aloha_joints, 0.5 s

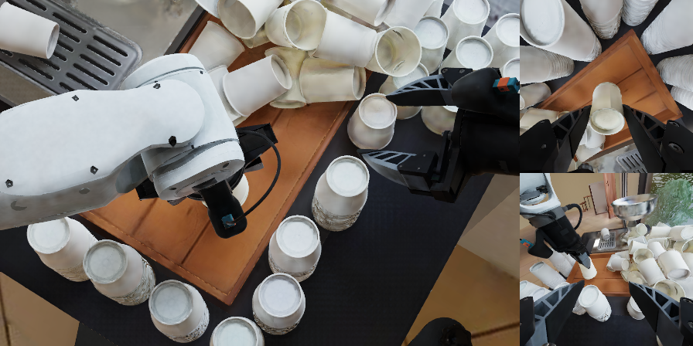R joints -27 -32 14 -97 60 24 41, 429 -49 190, 11 83 -54, 95 -25 -18, 70. L joints 26 -42 -10 -112 25 7 -83, 374 122 101, 11 -3 -99, -55 83 -9, 47. Camera 143 28 959, 27 5 -96, 19 -98 0
[0.454, -0.736, -0.181, -1.951, 0.433, 0.115, -1.443, 0.59, -0.476, -0.554, 0.250, -1.699, 1.054, 0.414, 0.716, 0.87]

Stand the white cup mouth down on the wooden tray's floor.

[0.344, -0.783, -0.015, -1.964, 0.457, 0.182, -1.431, 0.54, -0.501, -0.546, 0.291, -1.702, 1.008, 0.429, 0.741, 0.89]
